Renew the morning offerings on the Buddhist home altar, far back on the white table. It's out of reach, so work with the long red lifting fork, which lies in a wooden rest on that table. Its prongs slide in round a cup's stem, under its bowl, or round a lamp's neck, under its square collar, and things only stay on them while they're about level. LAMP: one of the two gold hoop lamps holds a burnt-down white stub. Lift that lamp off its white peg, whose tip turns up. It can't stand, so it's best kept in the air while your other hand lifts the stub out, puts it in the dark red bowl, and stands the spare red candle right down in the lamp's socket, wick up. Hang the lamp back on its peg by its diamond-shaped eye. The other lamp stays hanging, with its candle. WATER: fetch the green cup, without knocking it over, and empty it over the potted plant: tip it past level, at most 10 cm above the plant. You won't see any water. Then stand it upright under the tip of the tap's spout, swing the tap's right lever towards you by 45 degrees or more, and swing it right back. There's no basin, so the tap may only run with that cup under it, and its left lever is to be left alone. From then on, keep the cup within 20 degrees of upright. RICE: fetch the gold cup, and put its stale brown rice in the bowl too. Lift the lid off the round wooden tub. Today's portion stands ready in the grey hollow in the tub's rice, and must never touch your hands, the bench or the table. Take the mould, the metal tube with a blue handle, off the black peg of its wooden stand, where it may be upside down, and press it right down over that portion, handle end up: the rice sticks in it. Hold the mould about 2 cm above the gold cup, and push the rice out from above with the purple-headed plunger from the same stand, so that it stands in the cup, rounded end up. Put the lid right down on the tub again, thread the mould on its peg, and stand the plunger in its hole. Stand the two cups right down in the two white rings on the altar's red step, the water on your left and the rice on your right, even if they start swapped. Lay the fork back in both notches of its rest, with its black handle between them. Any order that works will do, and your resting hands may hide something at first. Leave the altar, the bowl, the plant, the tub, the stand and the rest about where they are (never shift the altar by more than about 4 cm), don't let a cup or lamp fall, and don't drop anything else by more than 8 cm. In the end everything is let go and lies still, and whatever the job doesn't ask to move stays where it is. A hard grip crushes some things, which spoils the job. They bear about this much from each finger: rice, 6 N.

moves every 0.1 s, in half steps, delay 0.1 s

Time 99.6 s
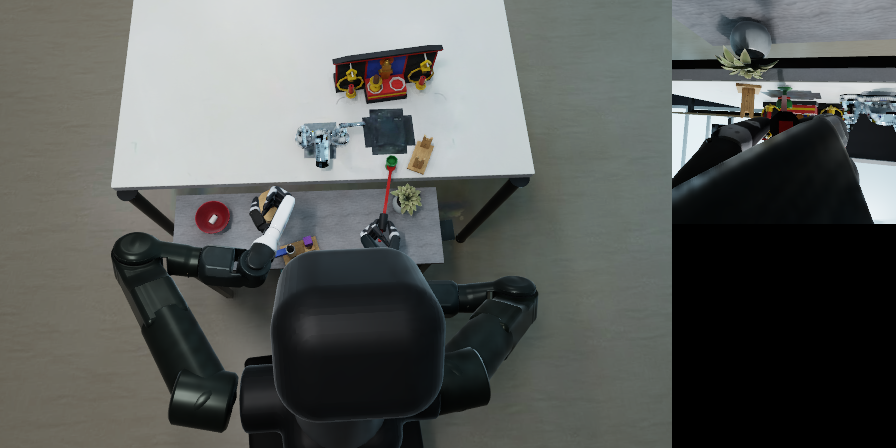C573 R530782336518545588402507516021e597751280 L456764348463549579593512536032e400725297

R494518494
R494520494
R494516494
R495508496
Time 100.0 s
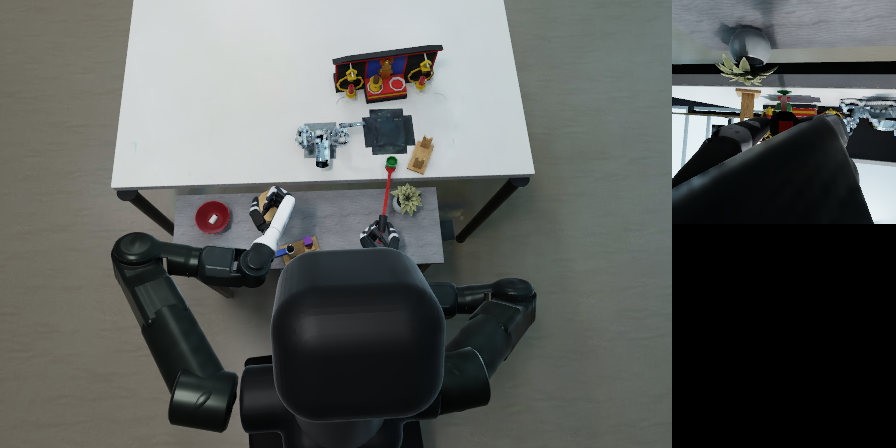C573 R530784335518545588402507516021e597752280 L456764348463549579593512536032e400725297

R495504496
R495504496
R495504496
R496504498
R496502498
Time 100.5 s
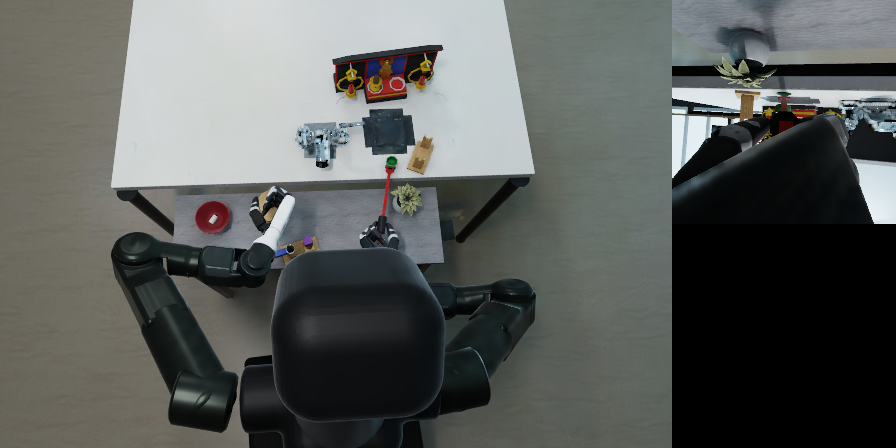C573 R529785335517545588401506516021e596753279 L456764348463549579593512536032e400725297

hold
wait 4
R500500493
R500498486
R497500481
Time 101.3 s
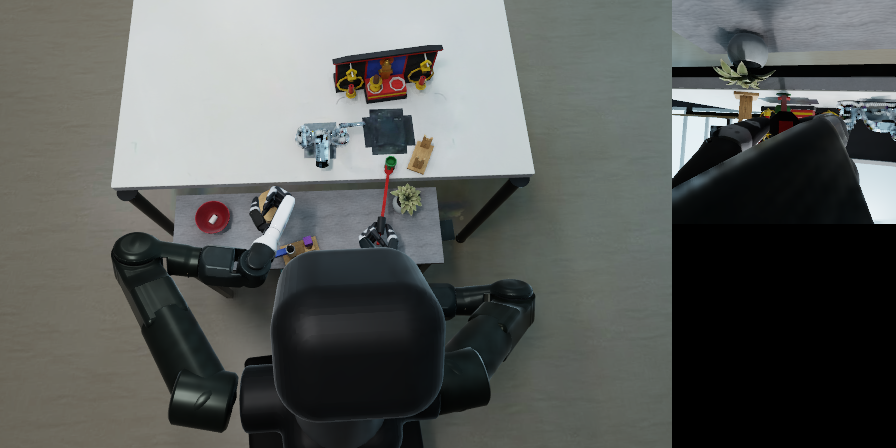C573 R529785334516545588401506516021e596753279 L456764348463549579593512536032e400725297

R497500481
R497502481
R499502479
R497502473
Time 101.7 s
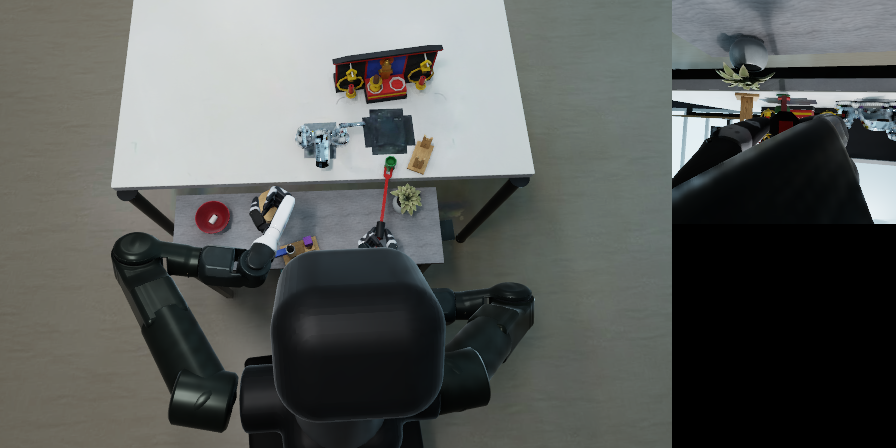C573 R528785330516545588401505516021e596755277 L456764348463549579593512536032e400725297

R496500469
R493494457
R494488447
R504462462499494498490
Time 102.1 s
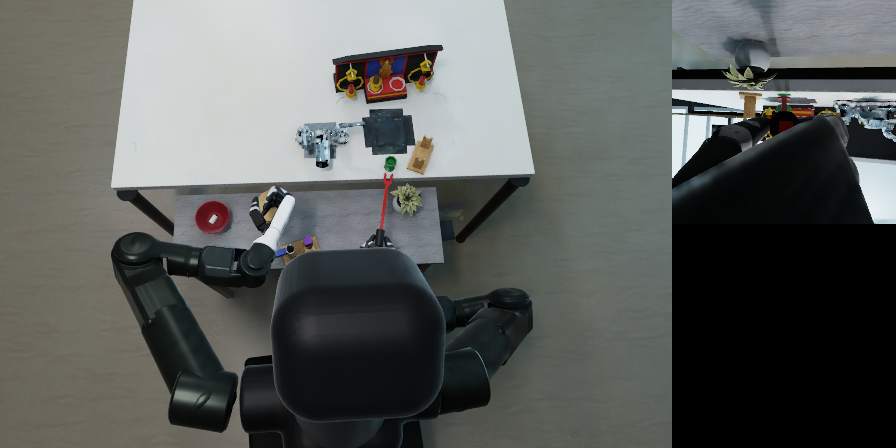C573 R527783323517544588401506516021e597755275 L456764348463549579593512536032e400725297

R517436486499488498490
R532422531502484499490
R544420567503482498490
R544438586507486496490
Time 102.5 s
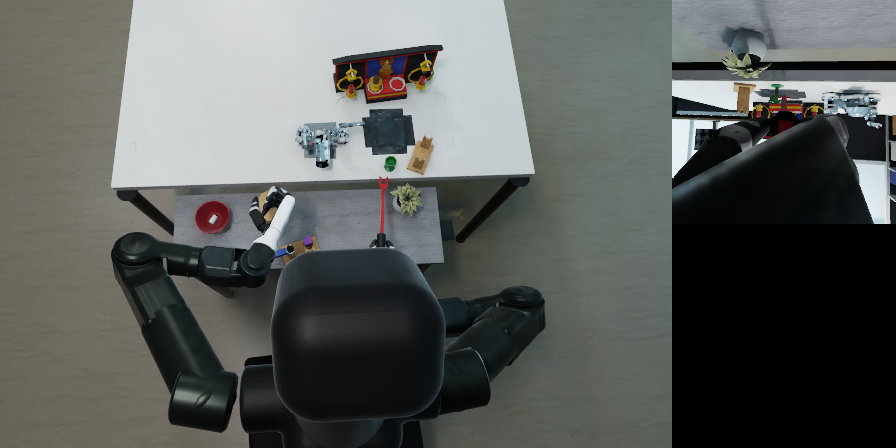C573 R529773324505548587400504504021e603747277 L456764348463549579593512536032e400725297

R543452591510490493490
R539470589507492493490
R529476567507496496490
R527480566507496496490
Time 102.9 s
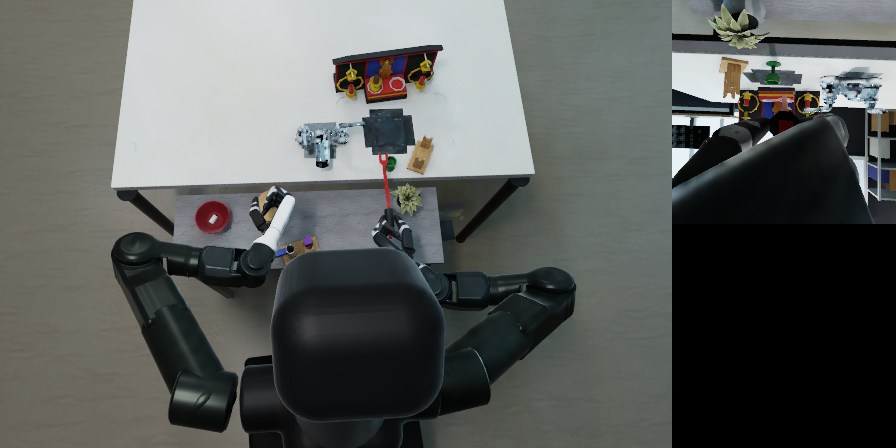C573 R534767338500545589400506497021e610733283 L456764348463549579593512536032e400725297

R518492572503492498490e506456524
R522490586503494498490
R519484566505498497490
R514488565506498498490
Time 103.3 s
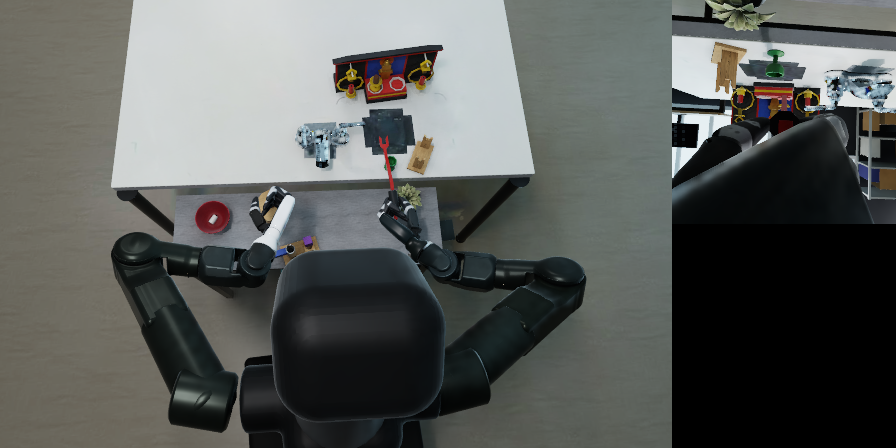C573 R537768350496545589401507492021e611727286 L456764348463549579593512536032e400725297

R507502569503494501490
R510506584503494501490
R503500560
R502502558503498501490
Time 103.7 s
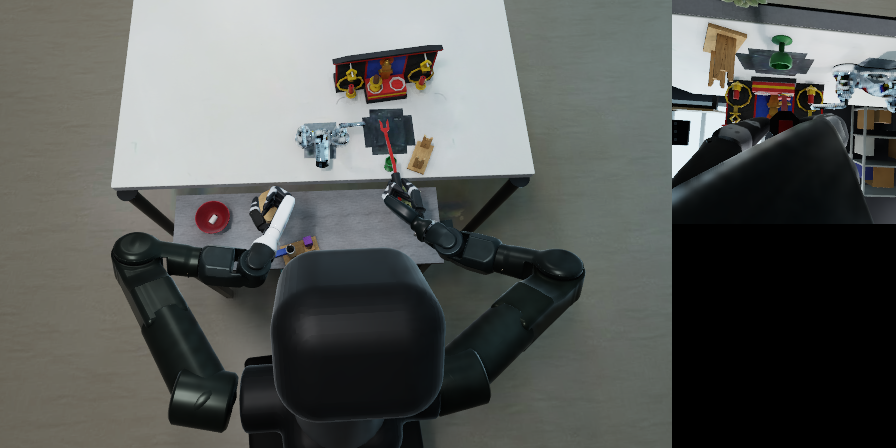C573 R539769362493544589401508488021e609725290 L456764348463549579593512536032e400725297

R499510565501494502490
R503512574
R500504555
R491500544501498502490e477522513
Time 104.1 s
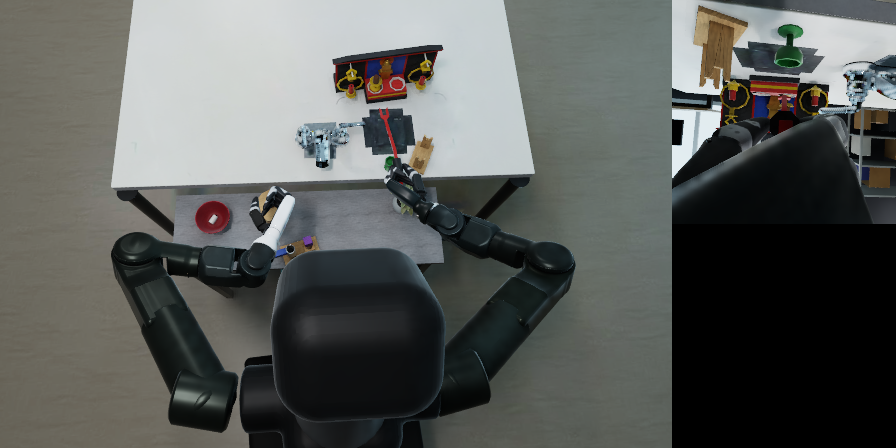C573 R540773373490544589401508486021e605727293 L456764348463549579593512536032e400725297

R489500541e478524510
R494514535
R494520523
R493510519
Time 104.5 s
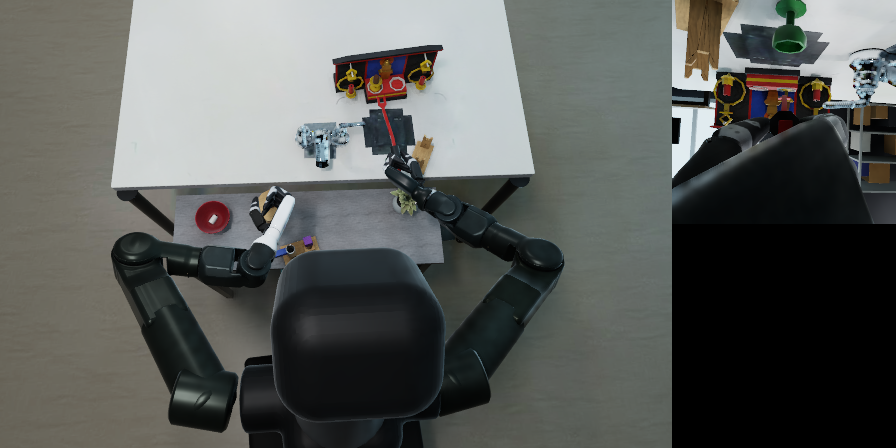C573 R538773379489544589401507484021e601729296 L456764348463549579593512536032e400725297

R493502519
R493498519
R494496520
R495494518e488512503
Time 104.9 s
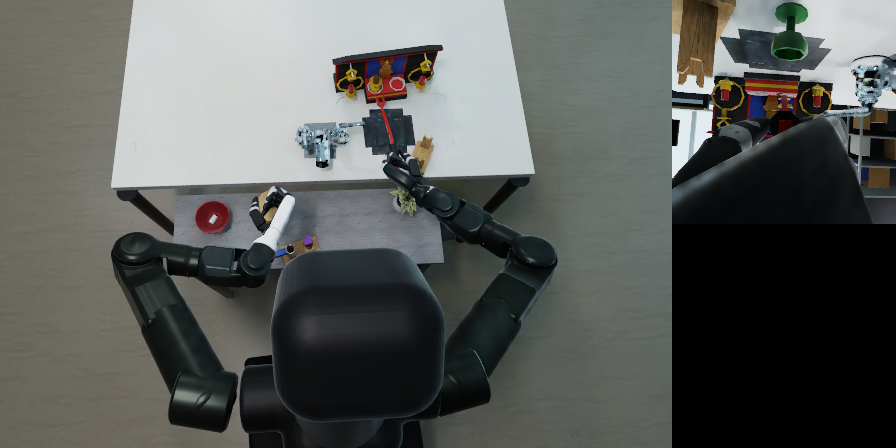C573 R538774382489544589402508484021e599731297 L456764348463549579593512536032e400725297

R495494518e489512502
R498504511
R498510504
hold
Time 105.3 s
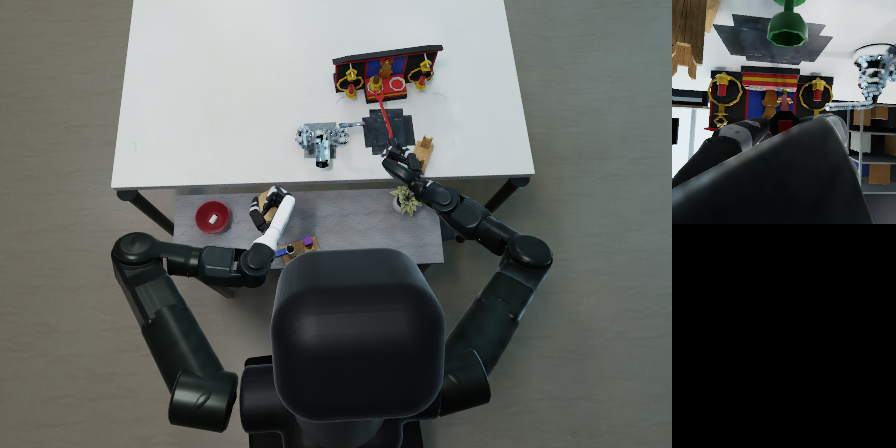C573 R537773385488543589401506484021e598732298 L456764348463549579593512536032e400725297

hold
hold
hold
hold
hold
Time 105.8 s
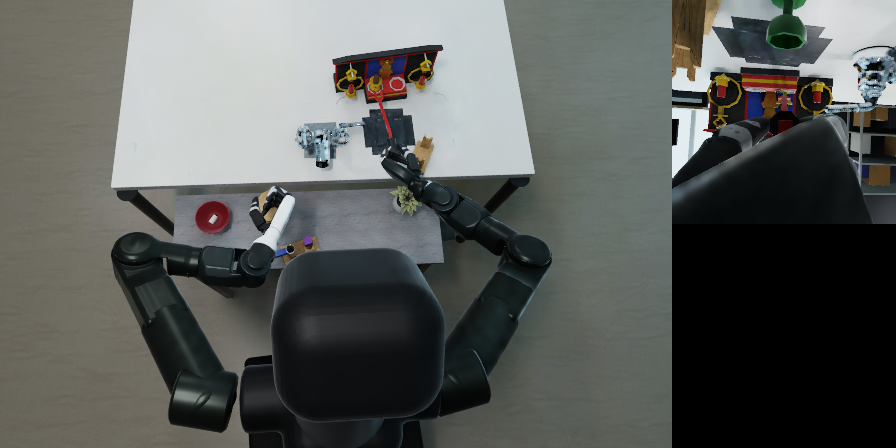C573 R537773385488544589401506484021e597732298 L456764348463549579593512536032e400725297

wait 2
R499502506
R498502511500498500490
R495502515
R492500517
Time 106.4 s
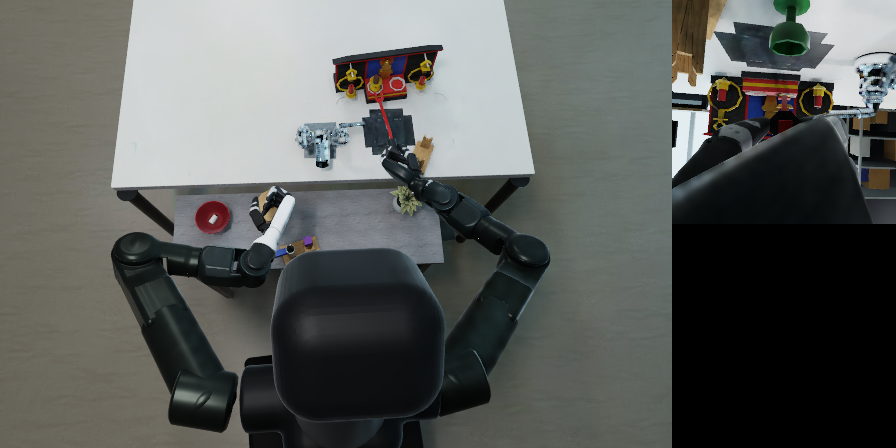C573 R537775386489545589402508484021e596733299 L456764348463549579593512536032e400725297

R490496518
R489494517
R492492513
R493490514e488512500
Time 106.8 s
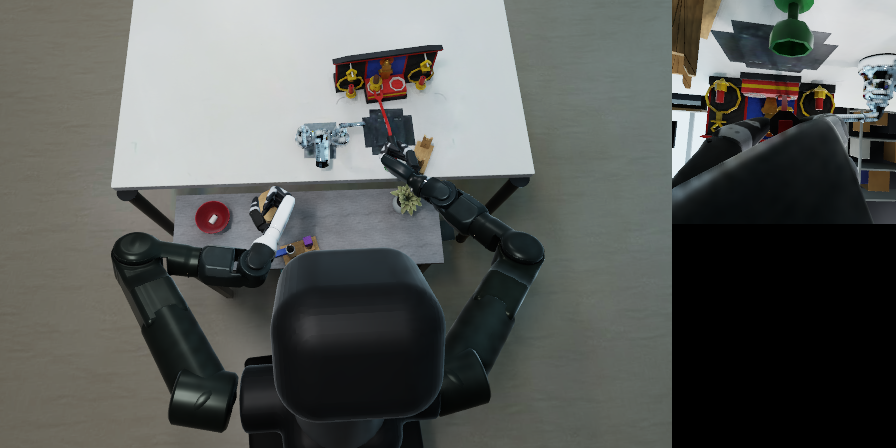C573 R536775389489545589402508483021e594733300 L456764348463549579593512536032e400725297

R492492517e487514502
R495504510
R494508502
R497502499
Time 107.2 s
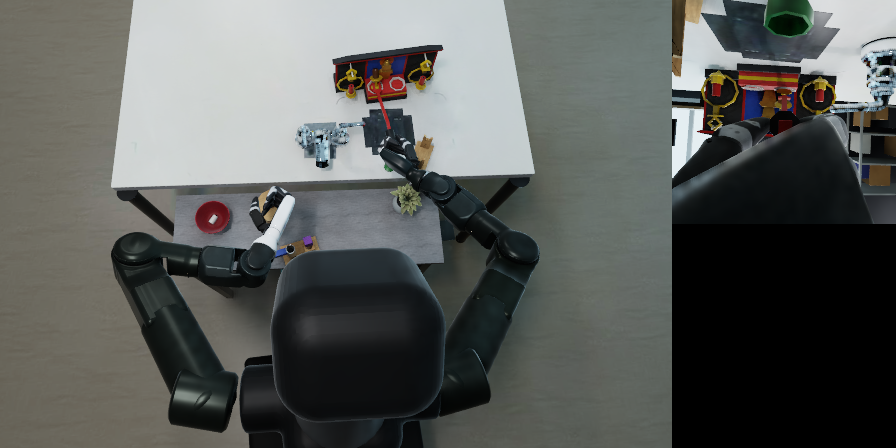C573 R535773392488543589402506483021e592734301 L456764348463549579593512536032e400725297

hold
hold
hold
hold
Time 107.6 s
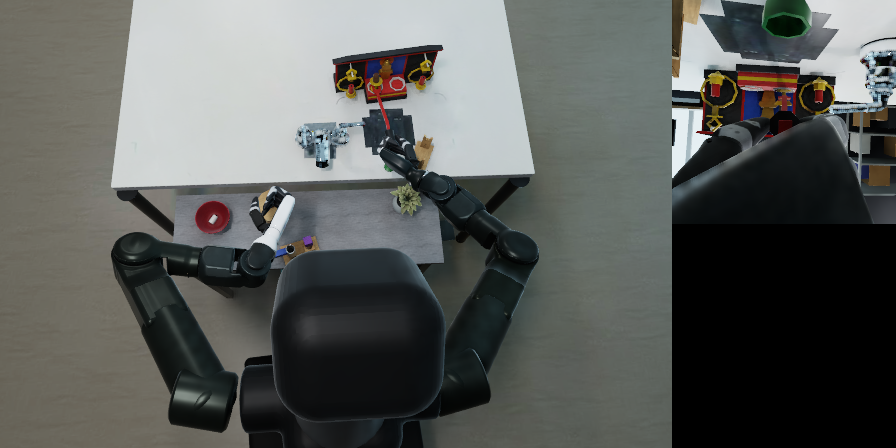C573 R535773392488543589402506483021e592735301 L456764348463549579593512536032e400725297

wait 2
R497500507
R495498515503500501490
R494500520
R491496523
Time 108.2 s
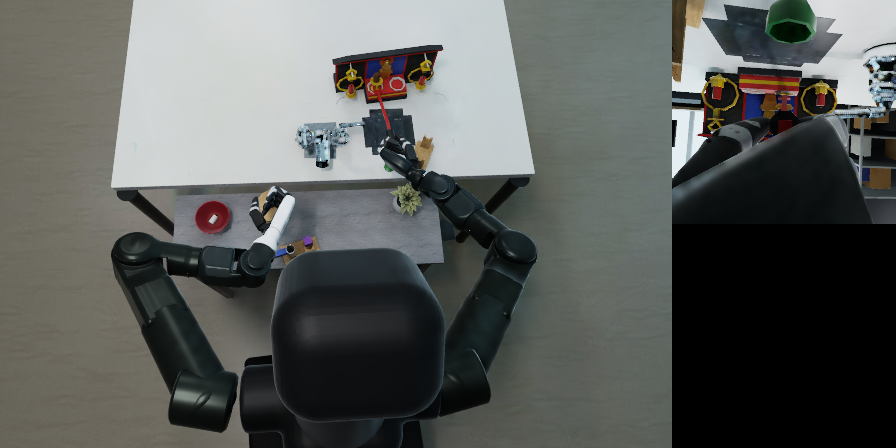C573 R536775393488544589402507484021e591735301 L456764348463549579593512536032e400725297

R490494514
R490492507
R497484502503500501490
R502476503500502500490
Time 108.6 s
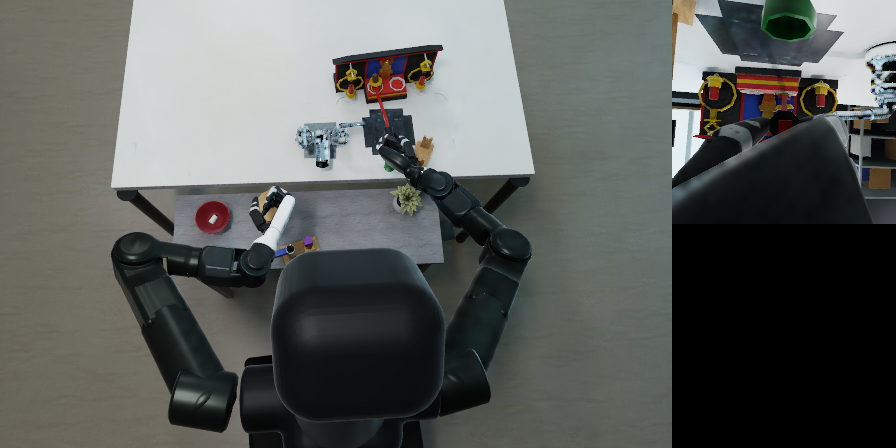C573 R535775395488544589402507483021e589735302 L456764348463549579593512536032e400725297

R501472504
R506470506e509494499
R503470505e508494497
R502478499
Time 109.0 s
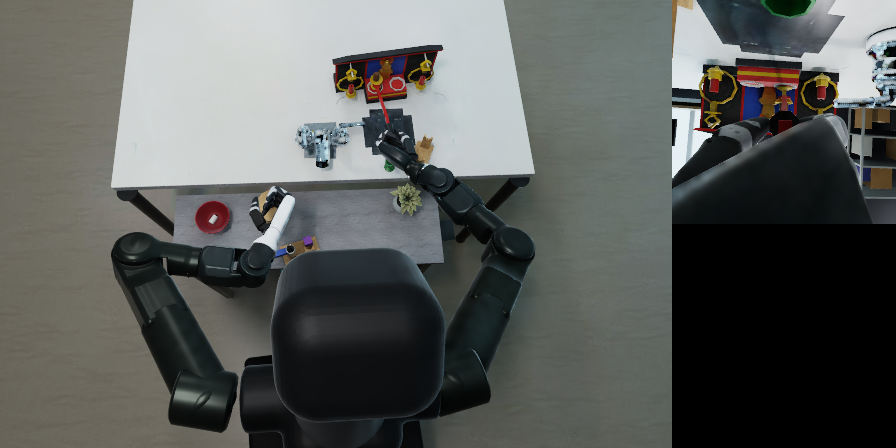C573 R535770396489543589401507484021e590734302 L456764348463549579593512536032e400725297

R502488499
R504490502
R502492503
R502494503
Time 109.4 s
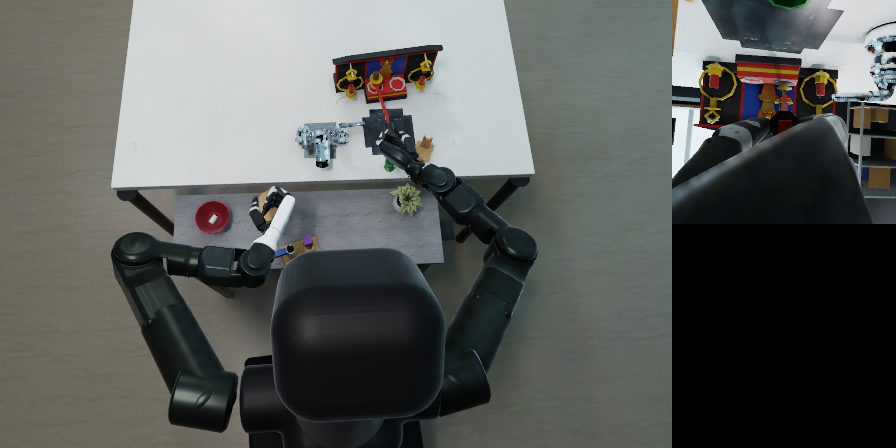C573 R535769395489544589402507484021e591733302 L456764348463549579593512536032e400725297

R501494502
R502494503
R501494502
R501496502
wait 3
R502502489500500500508
R504504476
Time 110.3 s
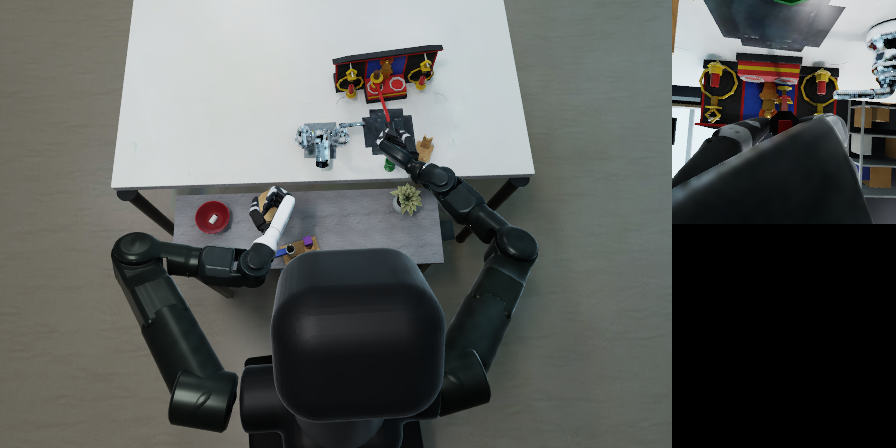C573 R535768395489543589402507484021e592733302 L456764348463549579593512536033e400725297

R508508457
R513514444498500497500
R514508434
R513498432
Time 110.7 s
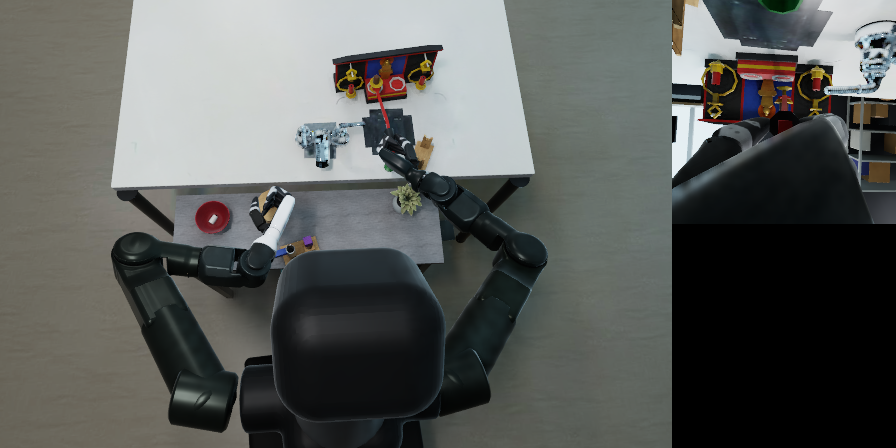C573 R535767386488543589402507484021e597732298 L456764348463549579593512536033e400725297

R504476437496502498500
R498460442497504499500
R488448446500504500500
R481446448502504499500
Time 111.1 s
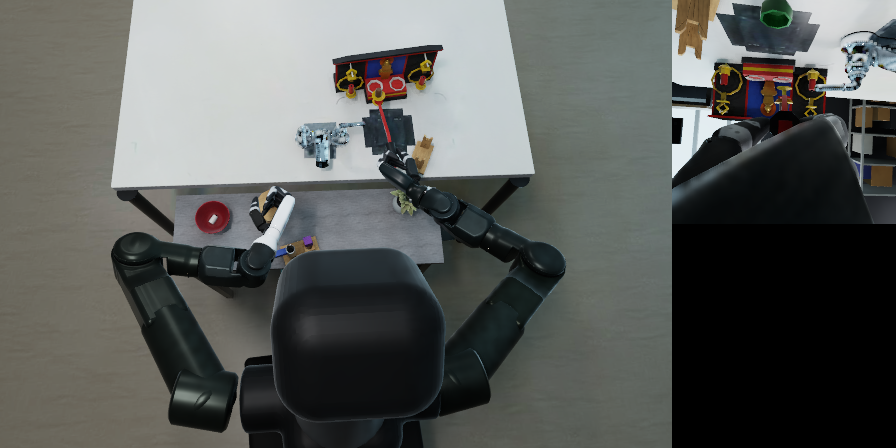C573 R534761375491544589401507487021e603729294 L456764348463549579593512536033e400725297

R477456446501504497500
R473458448502504499500e507466510
R469472446500504500500e499470517
R467470450
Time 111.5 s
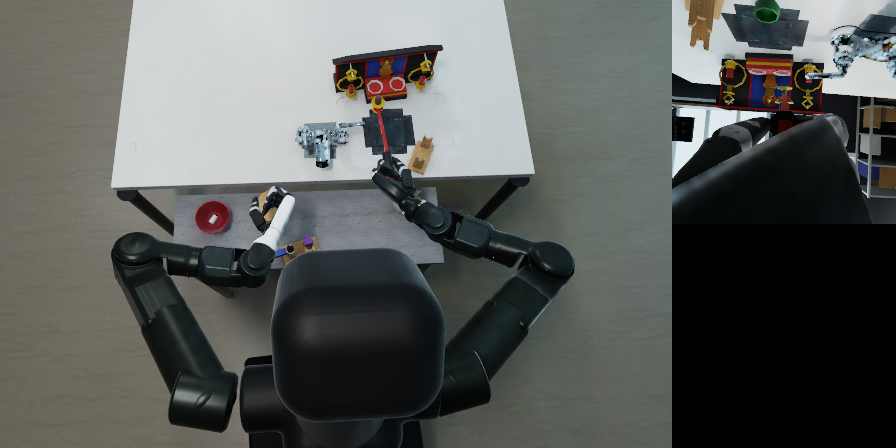C573 R530756364496547588401508492021e605727294 L456764348463549579593512536033e400725297

R462474449506502501500
R461498440500504500500
R453520432497504502500e468516524
R451534429497502502500e461522525
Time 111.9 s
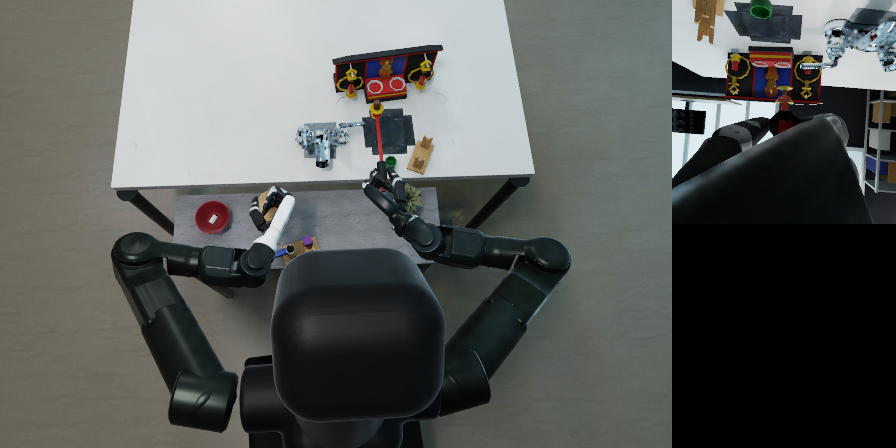C573 R526754354502544590400509498021e602727296 L456764348463549579593512536033e400725297

R462514456
R460508464503500505500
R464532452499502503500
R465536454e462528515
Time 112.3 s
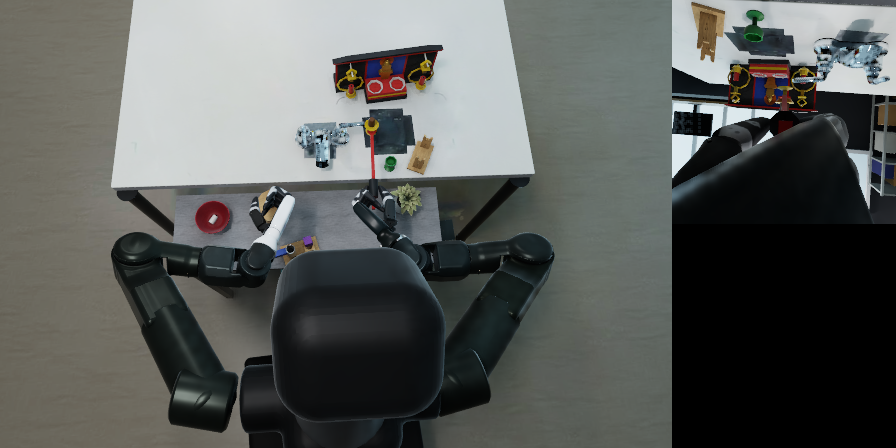C573 R521757346505543590400509501021e596732299 L456764348463549579593512536033e400725297

R467550453497500502500e462532511
R469544463502504503500
R469536470
R472556461495500503500
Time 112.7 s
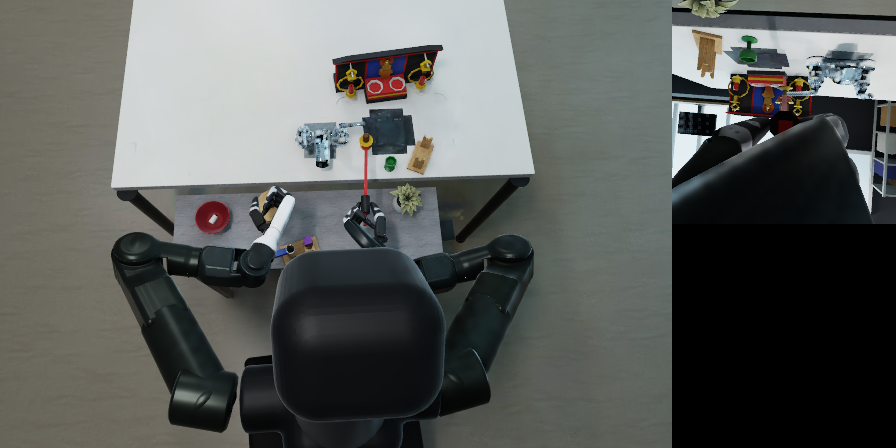C573 R516766339505544590400509502021e591739299 L456764348463549579593512536033e400725297

R477558465498504504500
R482552469495502503500
R485550477
R488542486
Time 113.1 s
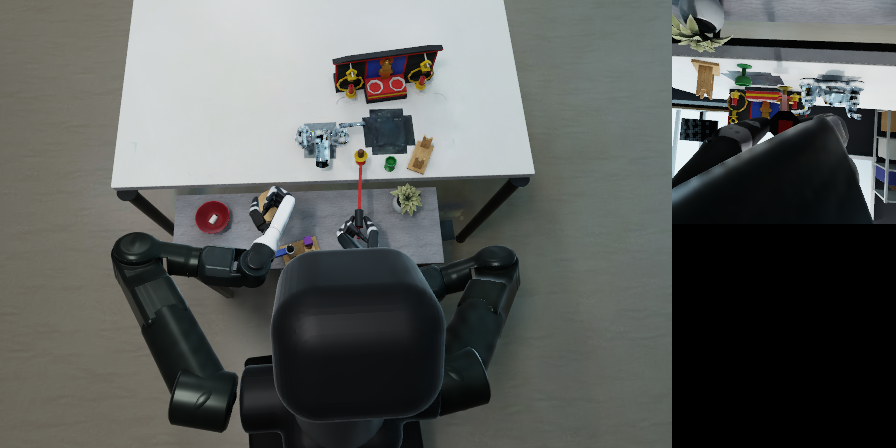C573 R514774335507544589400508504021e587746295 L456764348463549579593512536033e400725297

R491538489
R492534488
R495530492e498526475
R497524495e500524474
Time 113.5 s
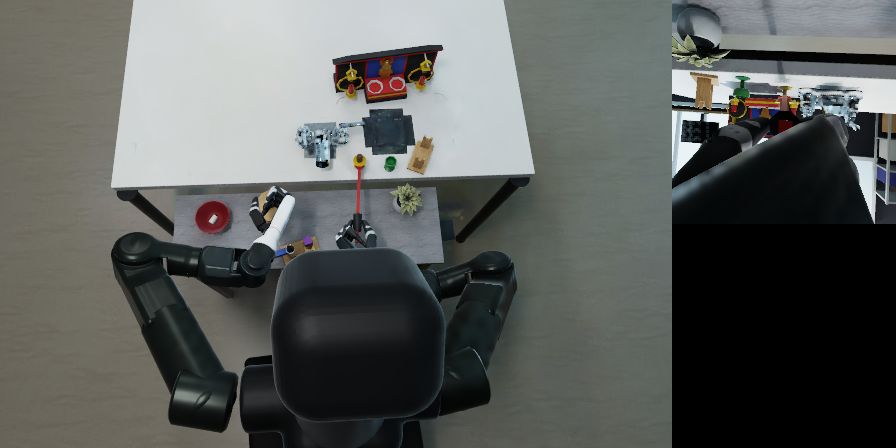C573 R513779335506544590400507504021e586750293 L456764348463549579593512536033e400725297

R500524493498502501500
R498524489
R495520492
R495520492
